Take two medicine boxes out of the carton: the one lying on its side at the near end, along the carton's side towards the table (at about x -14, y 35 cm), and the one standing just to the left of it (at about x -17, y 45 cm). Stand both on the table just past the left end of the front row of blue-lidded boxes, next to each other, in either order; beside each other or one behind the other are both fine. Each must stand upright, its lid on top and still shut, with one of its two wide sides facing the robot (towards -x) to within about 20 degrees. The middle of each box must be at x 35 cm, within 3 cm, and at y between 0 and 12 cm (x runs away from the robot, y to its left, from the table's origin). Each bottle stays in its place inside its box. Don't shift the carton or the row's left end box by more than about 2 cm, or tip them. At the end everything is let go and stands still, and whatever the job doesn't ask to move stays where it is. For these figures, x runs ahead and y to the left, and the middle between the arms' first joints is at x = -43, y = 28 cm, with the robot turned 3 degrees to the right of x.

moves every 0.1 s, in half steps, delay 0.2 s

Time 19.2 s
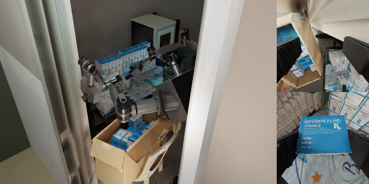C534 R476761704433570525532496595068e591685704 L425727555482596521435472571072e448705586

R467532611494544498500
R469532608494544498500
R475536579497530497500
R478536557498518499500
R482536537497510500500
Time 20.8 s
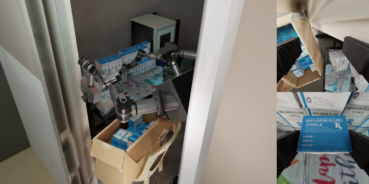C534 R464776739450573547569500573072e570703687 L425727555482596521435472571072e448705586

R516456487
R523438482
R524450453505484497500
R528468424511472493500
R530484402514462493500
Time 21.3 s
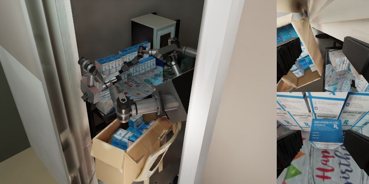C534 R468765732448573545565499576072e576694693 L425727555482596521435472571072e448705586

R533498381516452493500
R535500378518452491500
R531502374518452491500
R531502374518452491500
R532502375516452490500
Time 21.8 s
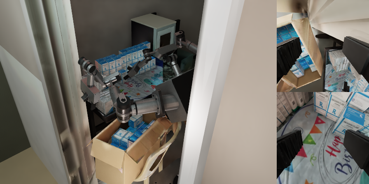C534 R477764700437571532528482594072e585683699 L425727555482596521435472571072e448705586

R531502377515452492500
R531502377516452493500
R531502377518452491500
R531502374518452491500
R531502374518454491500e478490473
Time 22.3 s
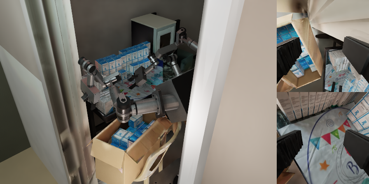C534 R486765666433573513481466592072e584676696 L425727555482596521435472571072e448705586

R531504377515454492500e475494471
R531510377512458492500
R534516377514464493500
R533522381512468495500
R533530384510470495500
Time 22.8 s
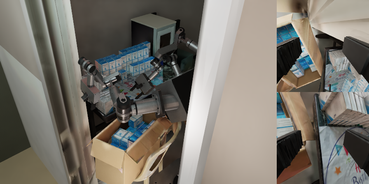C534 R495768633437578498444457571072e577674686 L425727555482596521435472571072e448705586

R526548410507478495500
R520562436505484497500
R513578466504492498500
R505590491
R504572498e485564503
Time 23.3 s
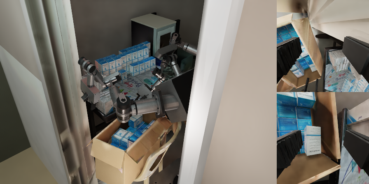C534 R500781612440579491431454556072e567679675 L425727555482596521435472571072e448705586

R506548500e494546508
R503524500
R500506500
hold
hold
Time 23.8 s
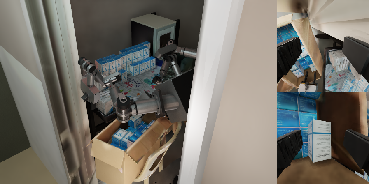C534 R501792612440580491431454556072e563690674 L425727555482596521435472571072e448705586

hold
R497522503
R495542506501500496500
R495552506
R492550506
R496536505
